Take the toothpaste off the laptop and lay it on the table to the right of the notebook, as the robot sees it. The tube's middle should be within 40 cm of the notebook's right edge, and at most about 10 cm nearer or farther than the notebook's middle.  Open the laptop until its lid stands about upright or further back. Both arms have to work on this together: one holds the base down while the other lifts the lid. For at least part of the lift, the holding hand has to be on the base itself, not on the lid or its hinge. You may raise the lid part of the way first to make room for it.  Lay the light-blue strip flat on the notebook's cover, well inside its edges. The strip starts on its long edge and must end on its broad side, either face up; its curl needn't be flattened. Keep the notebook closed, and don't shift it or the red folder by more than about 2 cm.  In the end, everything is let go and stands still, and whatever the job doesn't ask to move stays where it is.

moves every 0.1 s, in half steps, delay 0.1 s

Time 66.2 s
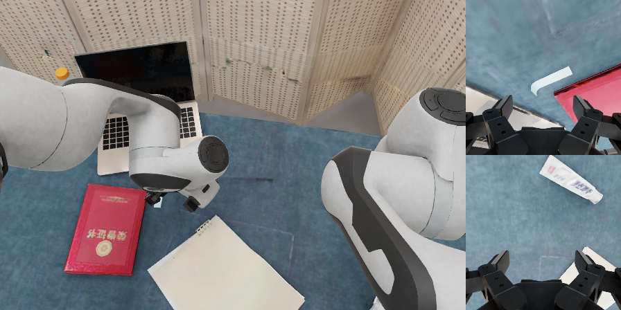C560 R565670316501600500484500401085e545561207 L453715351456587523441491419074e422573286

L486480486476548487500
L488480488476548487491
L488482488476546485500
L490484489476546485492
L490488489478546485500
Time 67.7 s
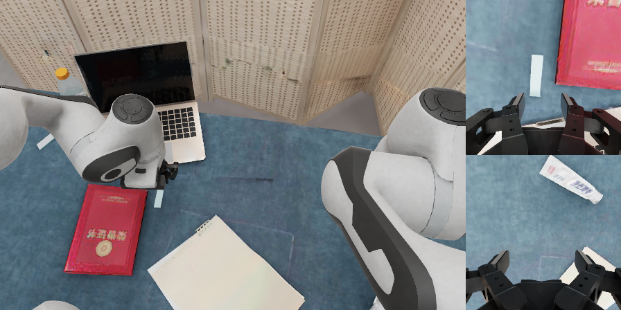C560 R565670315501600500484500401085e545561207 L449714353492600506400492500046e407571281

L516504502492508487500
L514498498493504491500
L510496497495502493500
L506494499495502495500
L504494499495502495500
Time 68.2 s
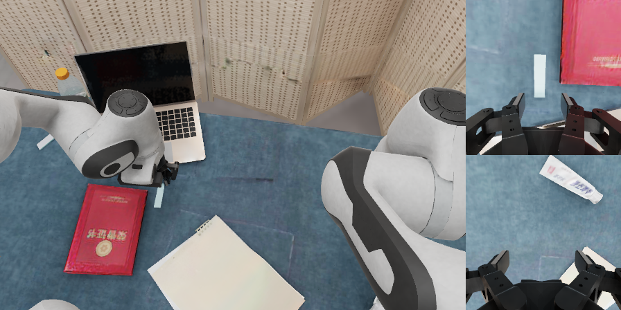C560 R565670315501600500484500401085e545561207 L451715354497600502400497507046e401575283

L504494499495502495500
L504494499495502495500
L504494499495502495500
L504496497495502493500
L504496497495502493500
L506496497495502493500e495500497
L506496497495502493500e495500497
L504496499497502494500
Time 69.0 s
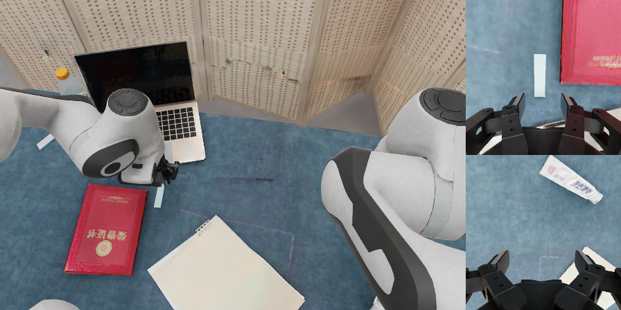C560 R565670315501600500484500401085e545561207 L451715354497600501400497507046e401575283

L504496499497500494500
L504496499497500494500
L504496499497500494500
L504496499
L504496499
L502496502
L500496502
